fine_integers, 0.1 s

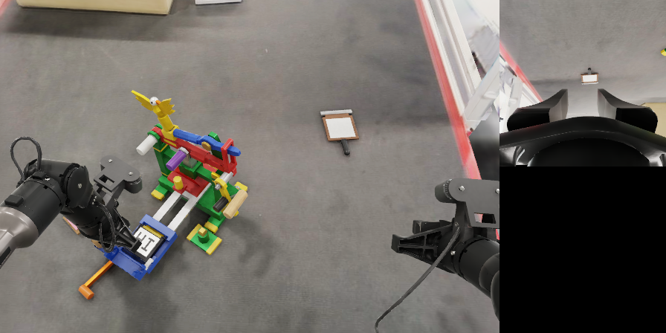R 290 -294 232, 64 5 -77, -3 100 4, 33. L 332 224 111, 11 -6 -99, 55 84 1, 30. Camera 22 -23 795, 56 0 -83, 1 -100 0
28974,-29409,23210,-148,24501,614,3337,33243,22390,11136,8600,28941,-327,2969

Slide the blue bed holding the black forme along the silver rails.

30651,-25535,22284,-1354,24107,1760,3368,32982,24910,12474,8451,27738,-1180,3242
